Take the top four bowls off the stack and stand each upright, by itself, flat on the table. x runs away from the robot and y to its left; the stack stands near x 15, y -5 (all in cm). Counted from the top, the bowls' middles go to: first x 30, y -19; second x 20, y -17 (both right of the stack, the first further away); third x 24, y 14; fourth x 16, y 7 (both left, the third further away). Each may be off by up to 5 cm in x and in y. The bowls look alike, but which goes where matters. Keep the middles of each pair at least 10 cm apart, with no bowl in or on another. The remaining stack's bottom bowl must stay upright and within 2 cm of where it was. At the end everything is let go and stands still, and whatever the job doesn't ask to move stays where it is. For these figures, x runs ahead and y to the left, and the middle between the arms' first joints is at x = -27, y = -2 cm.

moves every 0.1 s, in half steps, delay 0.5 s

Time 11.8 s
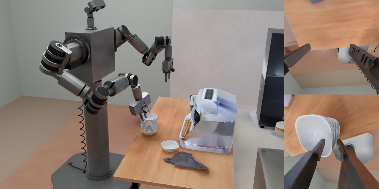C520 R503699688520594528437534430014e446634619 L548670796500600499465499406078e522626847

R500488500
R500476500
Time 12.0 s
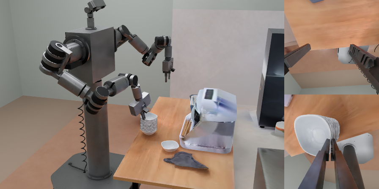C520 R503699688520594528437534431004e446634619 L548670796500600499465499406078e522626847

R502474499
R502472499
R501472497
R501472497
R500484500e500502506
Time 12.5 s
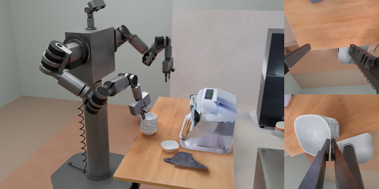C520 R503698688520594528437534430003e446633618 L548670796500600499465499406078e522626847

R500496500e496506508
hold
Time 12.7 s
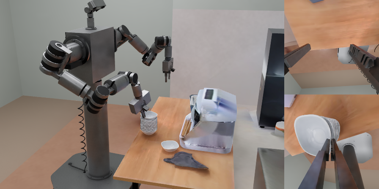C520 R503696688520594528437534430003e447632618 L548670796500600499465499406078e522626847

hold
hold
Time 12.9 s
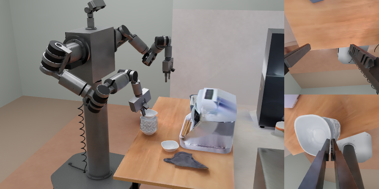C520 R503692688520594528437534430003e448631618 L548670796500600499465499406078e522626847

R505498468498502501497e495500481
R510494400495506498497e483500432
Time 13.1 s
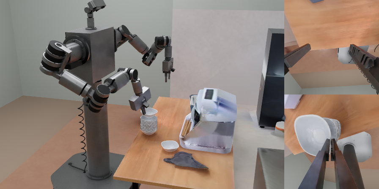C520 R503691688520594528437534430003e448631618 L548670796500600499465499406078e522626847

R509490350492510496497e469500398
R506488376494508496497e470498419
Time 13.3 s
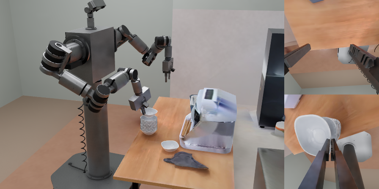C520 R503691688520594528437534430003e448631618 L548670796500600499465499406078e522626847

R503494444e484498463
R500500489
hold
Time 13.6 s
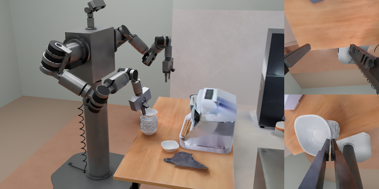C520 R504690679521594526436534431003e446631612 L548670796500600499465499406078e522626847

hold
hold
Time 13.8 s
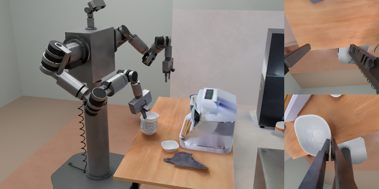C520 R505689667523594523435533432003e444631605 L548670796500600499465499406078e522626847

R504516494e496506499
R509558478503504501497e482522496
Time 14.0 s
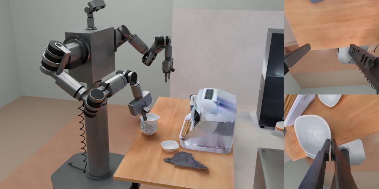C520 R505689662524594523434533432003e442631601 L548670796500600499465499406078e522626847

R509604461503508501497e466538493
R503630444501508502497e457544494
R494624443498506501497e458540496
R491582458e471526498
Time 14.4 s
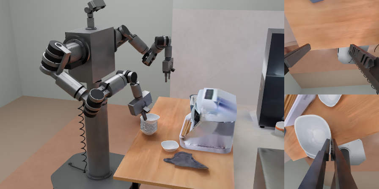C520 R505689663524594523435534432003e442632601 L548670796500600499465499406078e522626847

R494532483e487512498
R499506496
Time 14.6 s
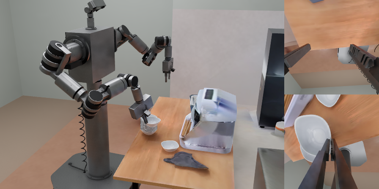C520 R507700659525594524433534434003e439635601 L548670796500600499465499406078e522626847

hold
hold
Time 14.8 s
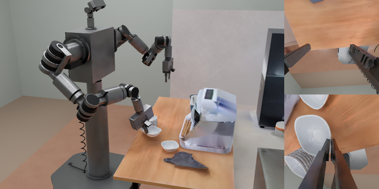C520 R506714652525594522431533436003e434639600 L548670796500600499465499406078e522626847

hold
R501506502
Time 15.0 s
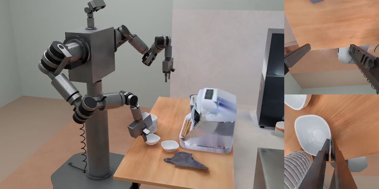C520 R505718650524595522431533436003e433641600 L548670796500600499465499406078e522626847

R500512500
R500508500
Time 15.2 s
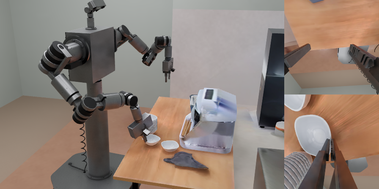C520 R505718650524594522431533436003e432641600 L548670796500600499465499406078e522626847

R500506500
R500508500
R500506500500500500521
R498502501500500500521
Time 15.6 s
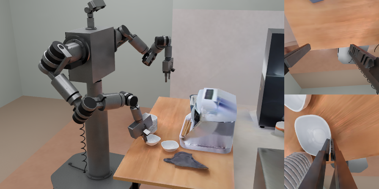C520 R506719650525594522431533436003e432641600 L548670796500600499465499406078e522626847

R499500503500500500508
hold
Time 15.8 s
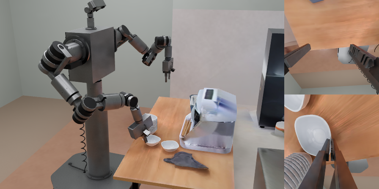C520 R506720650525594522431533436003e432641600 L548670796500600499465499406078e522626847

hold
hold
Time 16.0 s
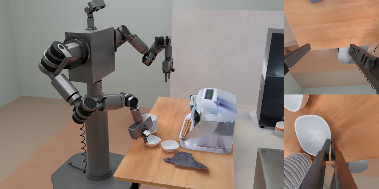C520 R506720649525594522431533436009e432642601 L548670796500600499465499406078e522626847

R497490497498500501519
R493478494500500500519
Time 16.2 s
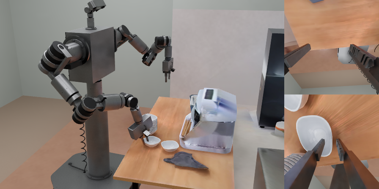C520 R506720649525594522431533436024e432642601 L548670796500600499465499406078e522626847

R496474495500500500539
R501472497500500500535
R500484500500500500515
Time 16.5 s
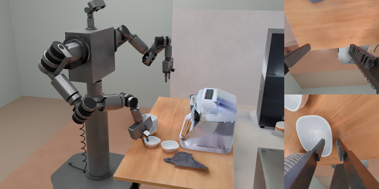C520 R506720650525594522431533436024e432642601 L548670796500600499465499406078e522626847

hold
hold
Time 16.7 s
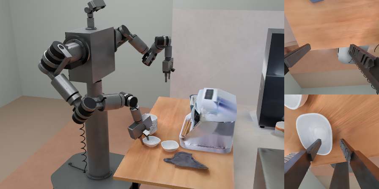C520 R504719650524594522431533436043e432641600 L548670796500600499465499406078e522626847

hold
R493492488499498503500e497498491
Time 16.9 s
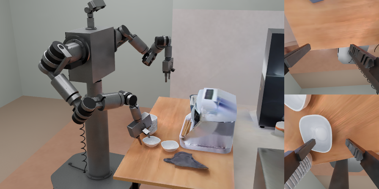C520 R505716649525594522431533435078e432641599 L548670796500600499465499406078e522626847

R469468456496494508500e486492467
R445442424495488510500e472484440
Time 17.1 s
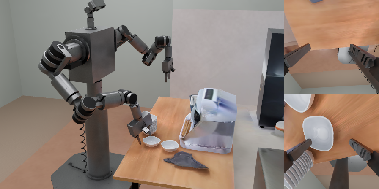C520 R504715649525594522431533436078e432640599 L548670796500600499465499406078e522626847

R432428408493484511500e463480433
R432428412493484509500e463480439
R453452443496488506500e475486460
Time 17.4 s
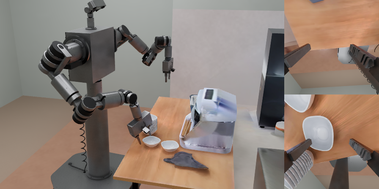C520 R504715649524595522431532435078e432640598 L548670796500600499465499406078e522626847

R480480475e490492484
R495496493
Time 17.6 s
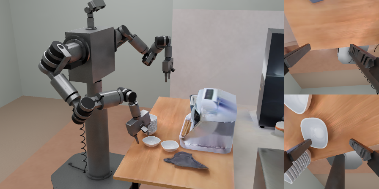C520 R498708641519596521433528431078e429639592 L548670796500600499465499406078e522626847

hold
hold
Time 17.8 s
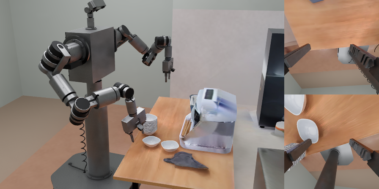C520 R490700631514597519437524426078e425637586 L548670796500600499465499406078e522626847

hold
L500504489498500501500e500502494
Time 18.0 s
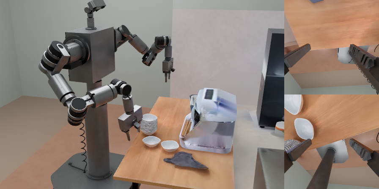C520 R488698628513597519438523425078e424636583 L548670796500600499465499406078e522626847

L497516463496502506500e503508478
L492530426491506510500e506516453
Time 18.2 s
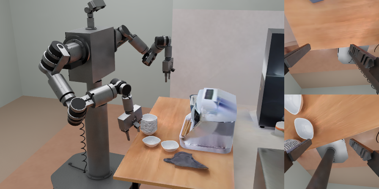C520 R488698628513597519438523425078e423636583 L548670796500600499465499406078e522626847

L488542392486510514500e505522432
L478550365484512514500e504524413
L469552345484514514500e501522397
L458550334484516514500e495516387
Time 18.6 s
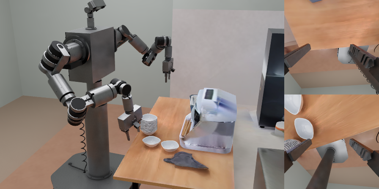C520 R488698628513597519438523425078e423636583 L548671793498600498465497406078e523627844

L448544329483518513500e488508381
L441538332484518510500e484500380
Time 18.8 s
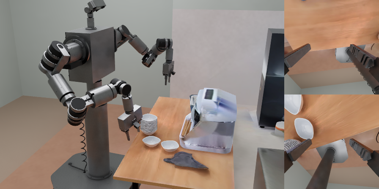C520 R488698628513597519438523425078e423636583 L547676782493599493462491408078e523629837

L436530342488518509500e476490383
L435522358491518503500e473484391
